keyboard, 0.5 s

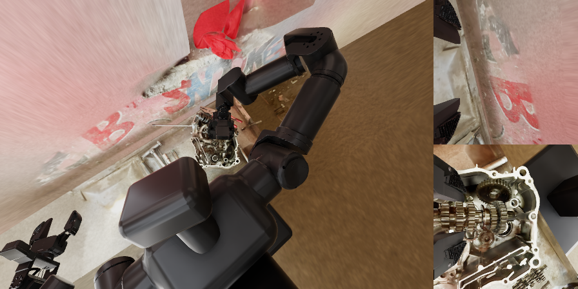R 18 889 251, -2 94 -33, -100 -2 2, 47. L -601 781 -83, -24 59 77, 95 -1 30, 82. Camera 1009, 0 97 24, 100 0 0

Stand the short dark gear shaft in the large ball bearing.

R> a18 r13 i6 q15 j11 x44
